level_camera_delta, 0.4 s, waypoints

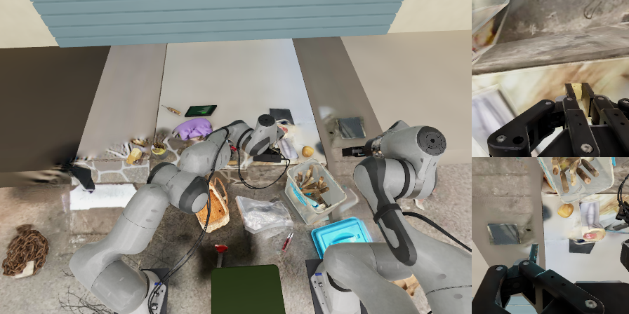R 423 781 511, -4 88 48, -100 -2 -5, 87. L 152 1154 728, 10 99 10, -99 8 12, 14. Camera 1178, -1 84 54, 100 1 0

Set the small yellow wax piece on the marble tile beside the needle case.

L500500500500500501520
